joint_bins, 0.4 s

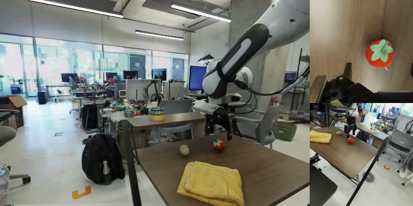R joints 20 64 -26 -75 16 134 80, 735 -13 68, 1 -18 -98, 99 12 -1, 89. Camera 246 542 332, 90 -40 -16, -41 -91 2

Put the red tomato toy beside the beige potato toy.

128 127 128 126 129 130 127 254
